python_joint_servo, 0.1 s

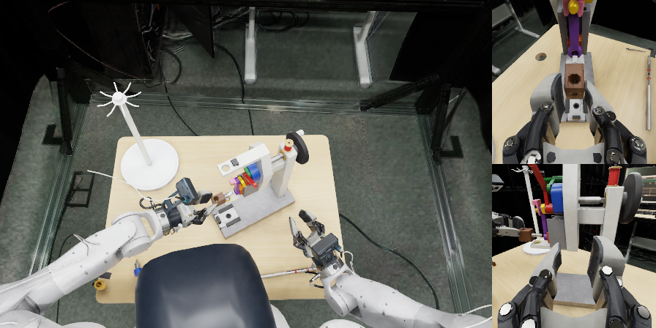R joints -32 -1 -27 -125 -30 16 -58, 351 -209 262, 80 53 28, 56 -83 0, 33. L joints 62 -39 -33 -115 40 -9 -9, 410 23 226, 47 -85 -26, -88 -48 0, 24. Camera 17 -44 1255, 44 -3 -90, -1 -100 2
right.servo_j([-0.558, -0.025, -0.467, -2.177, -0.531, 0.278, -1.015])
right.gripper.move(0.033)
left.servo_j([1.090, -0.675, -0.581, -2.002, 0.701, -0.149, -0.164])
left.gripper.move(0.024)

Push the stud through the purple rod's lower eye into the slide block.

left.servo_j([1.083, -0.692, -0.576, -1.990, 0.706, -0.146, -0.170])
left.gripper.move(0.000)
